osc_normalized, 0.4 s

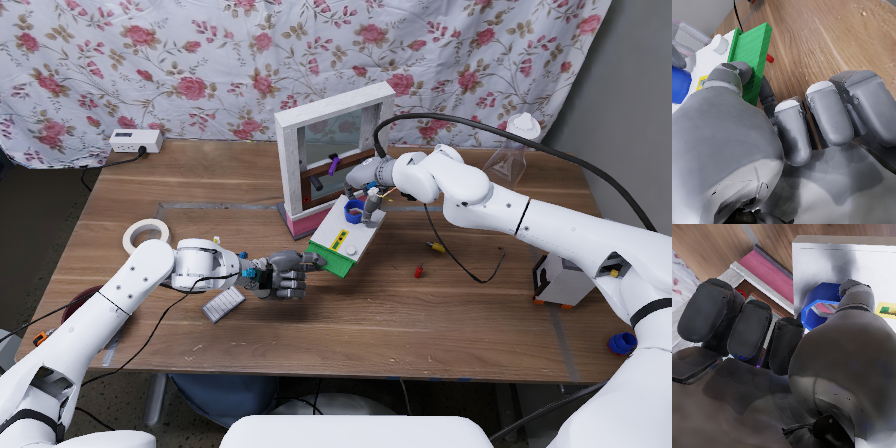R 590 -49 204, -5 -7 -100, -94 -33 7, 45, tips -43 -141 234, -40 -198 236, -13 -144 135, 8 -147 132, 29 -154 129. L 470 32 170, 2 -100 2, 1 -2 -100, 7, tips -54 157 221, -55 171 221, -25 147 126, -5 153 128, 13 161 121. Camera -9 17 968, 59 -1 -81, 1 -100 2

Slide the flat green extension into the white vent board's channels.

[0.002, -0.002, 0.000, -0.002, -0.002, -0.005, 1.00, 0.000, 0.000, 0.000, 0.000, 0.000, 0.000, 0.000, 0.000, 0.000, 0.000, 0.000, 0.000, 0.000, 0.000, 0.000, 0.054, -0.028, 0.001, -0.015, 0.004, 0.011, 1.00, 0.000, 0.000, 0.000, 0.000, 0.000, 0.000, 0.000, 0.000, 0.000, 0.000, 0.000, 0.000, 0.000, 0.000, 0.000]
